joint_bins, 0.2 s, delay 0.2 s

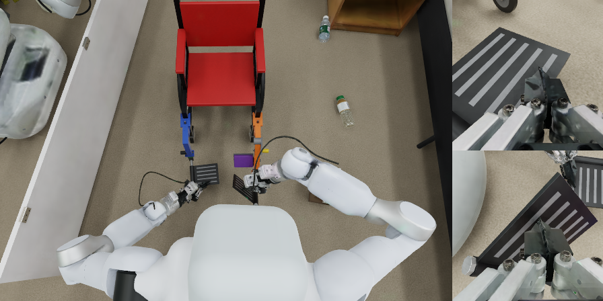R joints -11 38 -43 109 12 -24 -56, 320 -32 271, -13 54 -83, 96 27 3, 0. L joints 52 -43 30 -76 -32 -24 9, 385 118 94, 59 -69 -41, -76 -65 0, 0. Camera 45 21 1440, 35 2 -94, 6 -100 0

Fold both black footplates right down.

123 129 125 130 125 128 134 0 128 128 128 128 128 128 128 0
